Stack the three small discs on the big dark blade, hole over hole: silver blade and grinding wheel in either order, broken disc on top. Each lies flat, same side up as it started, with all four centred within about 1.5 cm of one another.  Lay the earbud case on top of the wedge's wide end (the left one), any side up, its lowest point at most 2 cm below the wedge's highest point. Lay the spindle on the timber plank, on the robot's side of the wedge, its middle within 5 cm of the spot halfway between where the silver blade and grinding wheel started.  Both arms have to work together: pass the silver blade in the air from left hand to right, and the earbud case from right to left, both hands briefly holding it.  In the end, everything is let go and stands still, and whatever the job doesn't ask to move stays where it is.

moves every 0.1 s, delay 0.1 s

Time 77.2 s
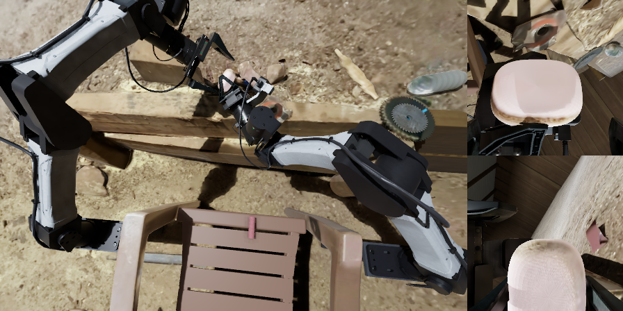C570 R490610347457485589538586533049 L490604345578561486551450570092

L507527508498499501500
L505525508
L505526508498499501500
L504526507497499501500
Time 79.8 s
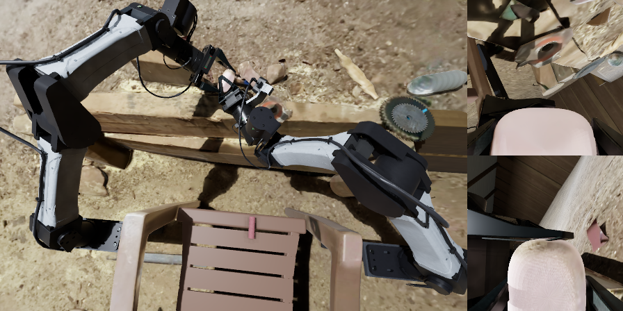C570 R490610347456485589538586534049 L492612347577562487550453572065

L501496500
L501496500
L501497500
R500502500 L501498500
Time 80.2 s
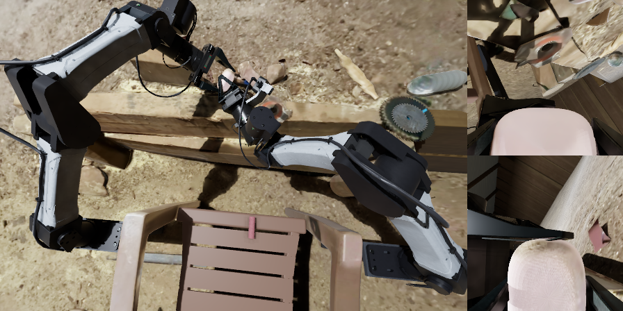C570 R490609347456484589537586534049 L492612347577562487550453572065

R500503500 L501498499
R500503500 L501498499
R500503500 L501498500
R500502500 L501498500
R501502500 L501498499
R500502500 L501498499
R500502500 L501498499
R500503500
R500502500
R500502500
R500502500
R501502500500500499525
R501502500500500499525
R505503491500500499519
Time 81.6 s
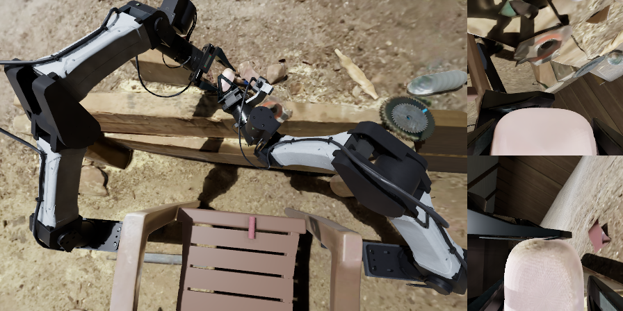C570 R489609347456484589538586534063 L492610346578560486550452572065

R508503483 L498508503501499503490
R516507472499501501500 L496510505502499503490
R520509465498503502500 L494509508503499503490
R518508470498503502500 L490508513503498503490
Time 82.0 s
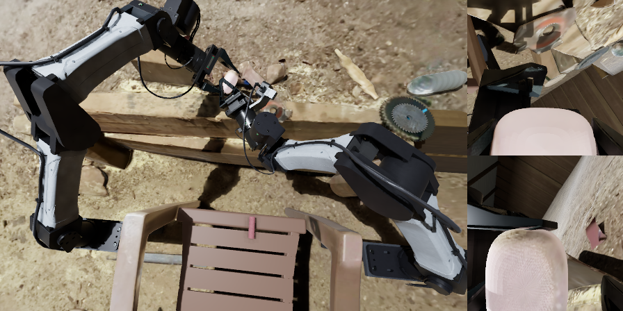C570 R492611342456485588539586534074 L494609343578560483552453572065

R523508475496508507507 L482505519508498505490
R528502478495512513507 L474504524513499507490
R531490478496516521505 L465504529519501511490
R531481476496518527500 L458505533524502515490
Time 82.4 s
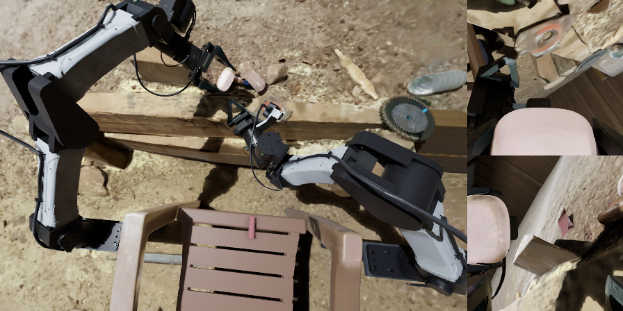C570 R499623333462496592546586522080 L491609346578561485552451570065

R522470485500514526500 L466506527520502513490
R525469487499515527500 L463510527520502515490
R529474487498517528500 L460511528522503518490
R533482481495519529500 L455508532525503520490
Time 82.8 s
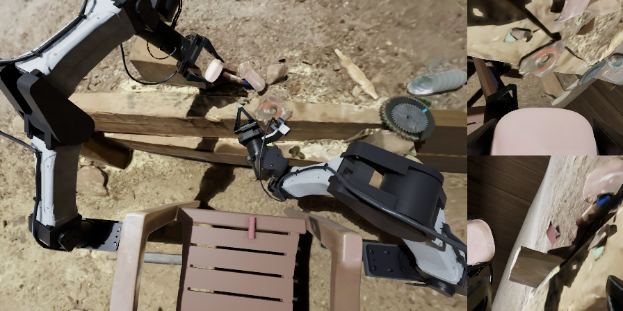C570 R506626328477499597538592511081 L482607352573568494557444560065

R532487478494520530500 L450505537528503521490
R532491479494520529500 L447506537528503522490
R532496482493520527500 L446504537528504522490
R528504491494517522500 L446504537528504523490
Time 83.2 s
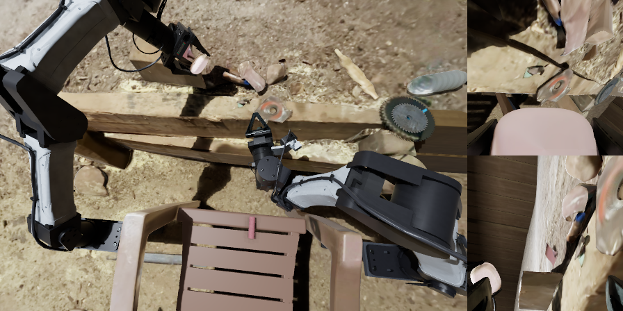C570 R515626322494503600519598498081 L471606360563577508567440545065

R522510499495513517500 L447507537527504524490
R514515508498508512500 L447509539527504525490
R510518514499505509500 L448508543528504525490
R506517515500504507500 L447505545529504525490
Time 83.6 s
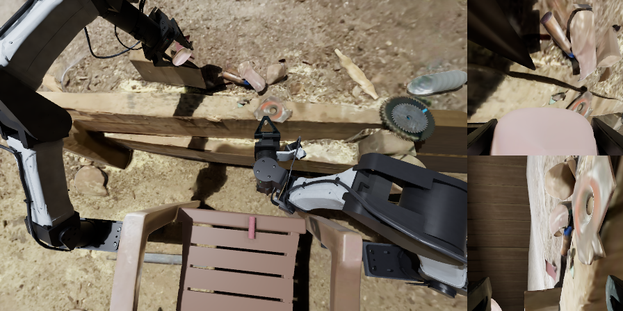C570 R520629321504508600507599492081 L458605366551583521578444529065

R504516514500503505500 L446502546529503525490
R501509509501501505500 L446499547530503525490
R498503505501500505500 L446497548530503526490
R497501504501500506500 L459497541524502521490
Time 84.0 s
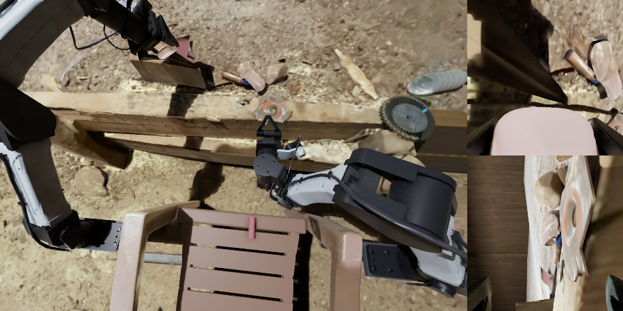C570 R522633324507509599506599491081 L445605373539585536587453514065

R497501504501500506500 L458496542524501521490
R497501504501500505500 L455496542524501522490
R497501504501500505500 L461497536521500519490
R498502503501500504500 L456493539522499521490
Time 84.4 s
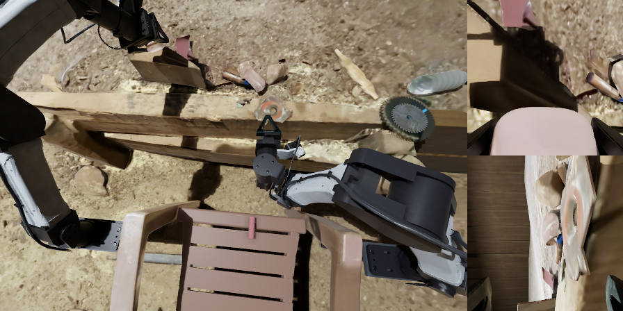C570 R521633324507508599504600491081 L437605380530583547593464503065

R499502502501500503500 L453491541524499522490
L460491536521499520490
R499498501 L456491538522499521490
R499496501 L454489540523499522490
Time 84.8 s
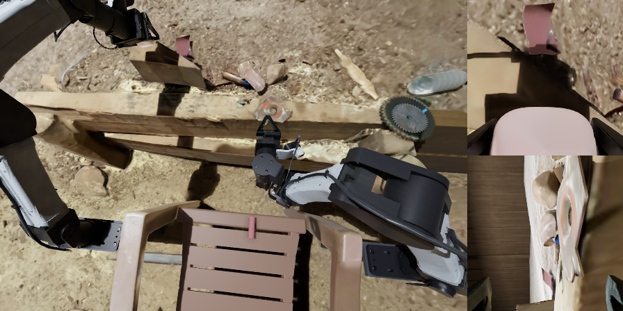C570 R522635324508509599503600491081 L428605386522579557597476495065

R499496500 L460491535520498519490
R500497500 L463497532519497517490
L467501529517497516490
L473501525515496514490
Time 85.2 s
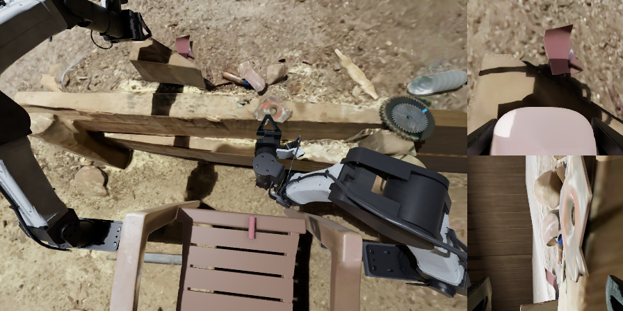C570 R521634325508508599501600492081 L421606391516574565599487490065

L476502523513495511490
L479502521512495509490
L480505518510494508490
L481505517509494508490
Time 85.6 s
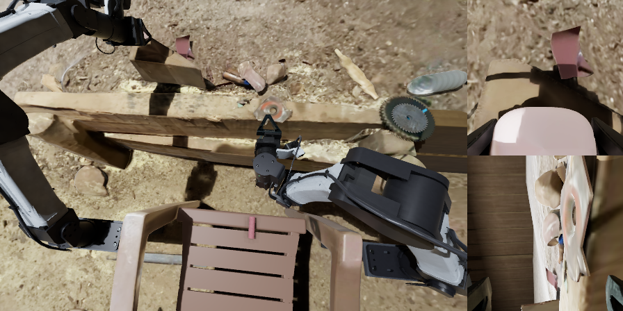C570 R521634325508508599501600492081 L419610393515572568599492487065

L481503517509494507490
L481501517509494507490
L481503516508493507490
L481504516508493507490
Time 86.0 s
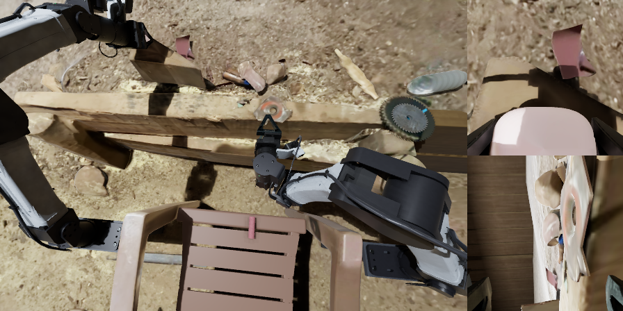C570 R521634325508508599501600492081 L419611393515571569599492487065

L481506515508493507490
L481505515507494507490
L481503515507494507490
L482499516507494507490
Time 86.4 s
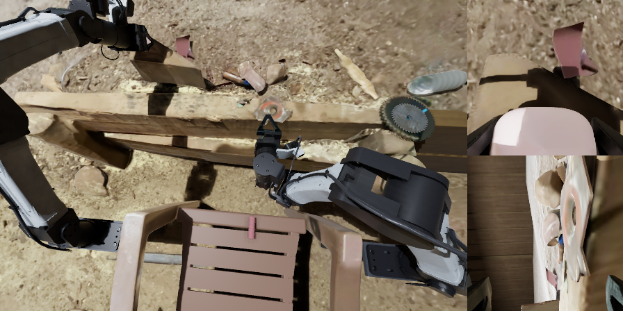C570 R521634325508508599501600492081 L419613393514570569599493487065

L481499515507494507490
L481500515507493507490
L481500515507493507490
L483501513506494506490
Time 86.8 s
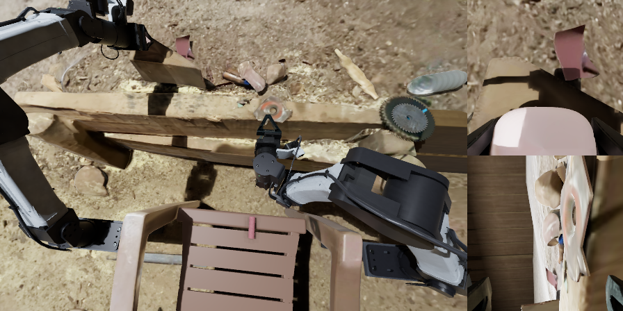C570 R521634325508508599501600492081 L418612394513569571599494488065

L487504510504495505490
L492507506502497504490
L496509503
L499511501
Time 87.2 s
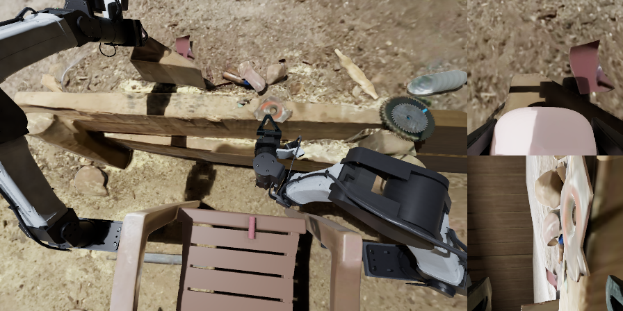C570 R521634325508508599501600492081 L414610397507565576600499492065

L501511500
L501511499
L502510499
L502506499
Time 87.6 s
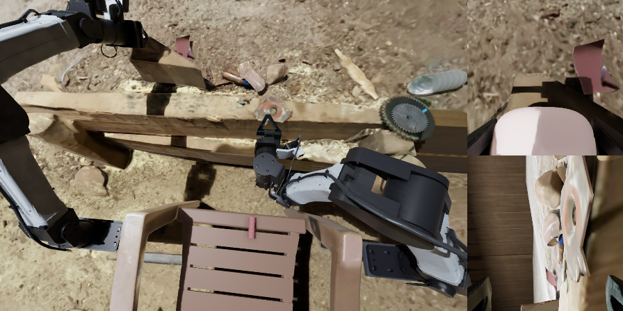C570 R521634325508508599501600492081 L414612398506565575600500492065

L502502499
L502499499
L502499499
L502499499
L502499499
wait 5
R500502502 L501502499
R500505504 L501505499
R501512510 L501512499
